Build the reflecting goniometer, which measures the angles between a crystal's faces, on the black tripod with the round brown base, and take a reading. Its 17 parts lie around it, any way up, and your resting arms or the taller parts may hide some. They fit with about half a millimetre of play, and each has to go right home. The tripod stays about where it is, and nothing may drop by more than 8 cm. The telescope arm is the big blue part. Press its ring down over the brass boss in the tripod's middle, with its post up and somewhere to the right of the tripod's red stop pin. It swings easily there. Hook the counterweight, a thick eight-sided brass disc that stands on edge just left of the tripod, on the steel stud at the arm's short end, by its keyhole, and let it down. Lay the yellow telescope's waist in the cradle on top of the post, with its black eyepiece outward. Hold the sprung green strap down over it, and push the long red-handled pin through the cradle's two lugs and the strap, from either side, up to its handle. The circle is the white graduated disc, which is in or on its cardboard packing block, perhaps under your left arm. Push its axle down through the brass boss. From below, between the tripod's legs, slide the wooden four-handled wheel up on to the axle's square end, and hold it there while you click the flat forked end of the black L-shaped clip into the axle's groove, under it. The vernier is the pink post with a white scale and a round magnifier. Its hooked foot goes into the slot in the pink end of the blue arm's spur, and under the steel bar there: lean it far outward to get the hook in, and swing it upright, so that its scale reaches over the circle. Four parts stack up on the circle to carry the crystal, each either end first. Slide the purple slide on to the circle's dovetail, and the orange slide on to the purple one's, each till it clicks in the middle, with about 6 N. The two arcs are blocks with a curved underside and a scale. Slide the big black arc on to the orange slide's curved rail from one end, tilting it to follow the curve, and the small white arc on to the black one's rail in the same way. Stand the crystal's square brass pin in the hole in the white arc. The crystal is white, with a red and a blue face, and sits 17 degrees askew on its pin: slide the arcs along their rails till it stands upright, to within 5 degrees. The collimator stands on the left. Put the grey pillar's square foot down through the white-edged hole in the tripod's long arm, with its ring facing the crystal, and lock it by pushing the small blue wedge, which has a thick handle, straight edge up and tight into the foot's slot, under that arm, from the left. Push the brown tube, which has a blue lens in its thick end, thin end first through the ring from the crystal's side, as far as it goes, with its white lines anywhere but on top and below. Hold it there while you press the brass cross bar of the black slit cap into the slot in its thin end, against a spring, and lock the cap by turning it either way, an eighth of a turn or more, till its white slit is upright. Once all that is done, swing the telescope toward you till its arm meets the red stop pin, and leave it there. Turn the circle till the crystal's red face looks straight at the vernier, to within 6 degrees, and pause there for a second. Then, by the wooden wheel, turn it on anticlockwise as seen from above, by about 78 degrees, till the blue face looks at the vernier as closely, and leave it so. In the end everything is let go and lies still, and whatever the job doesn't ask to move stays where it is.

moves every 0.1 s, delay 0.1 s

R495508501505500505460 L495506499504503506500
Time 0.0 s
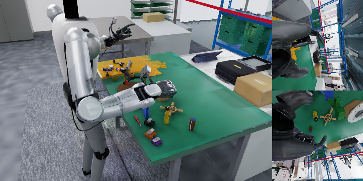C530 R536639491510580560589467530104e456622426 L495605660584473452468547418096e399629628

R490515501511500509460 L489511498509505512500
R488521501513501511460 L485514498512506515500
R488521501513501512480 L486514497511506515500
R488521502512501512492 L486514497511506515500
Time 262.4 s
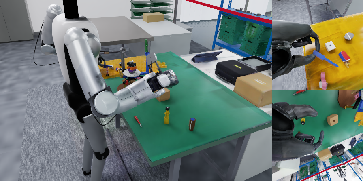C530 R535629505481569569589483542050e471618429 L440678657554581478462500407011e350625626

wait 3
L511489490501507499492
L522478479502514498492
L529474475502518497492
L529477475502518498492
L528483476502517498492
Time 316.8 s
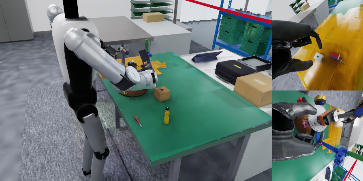C530 R508645575427531561564500577059e491618481 L455673666511597480411501455047e370606659

L500504502503500502500
L500503502503500502500
L499502501
hold
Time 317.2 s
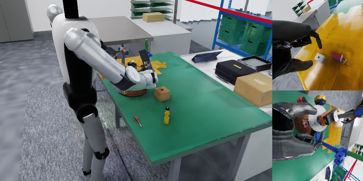C530 R508645575427531561564500577059e491618481 L455674667508598485411501455047e371607659

hold
hold
hold
R495502505500499500491 L501508498500500500491
R491504509500498500491 L501514498500500500491
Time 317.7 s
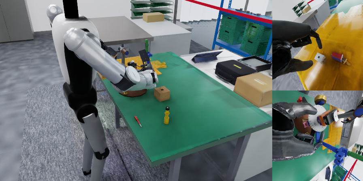C530 R508645575427531561564500577059e490618482 L455675667508599485411500455047e371607658

R491503508 L500512498
R493502507501498500500 L500510499
R494502506 L501509499
R493502506 L501509499
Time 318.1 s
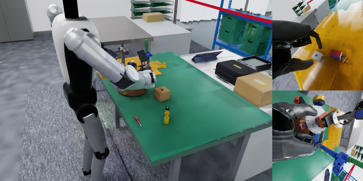C530 R505647578425530559562500578055e489618485 L455680666508599485411500455043e373610657

R495501505500499499500 L501507499
R495502503 L501505500
R496501503 L501505500
R496501503500499500500 L501505500
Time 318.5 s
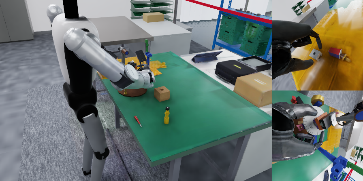C530 R503648579425531559562500579055e489618487 L455683666508599485411500455043e374611656

R496501504 L501505499
R497500503 L501504500499499500500
R498499502 L501502500
hold
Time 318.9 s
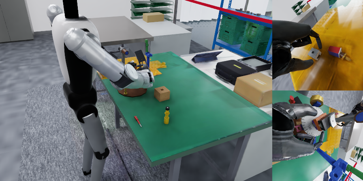C530 R502648581425531558561500579055e488618488 L455685666508599485411500454043e374612655

hold
hold
hold
R500500500500499500460 L500499501500500500460
R500500500500499500460 L500500501500500500460
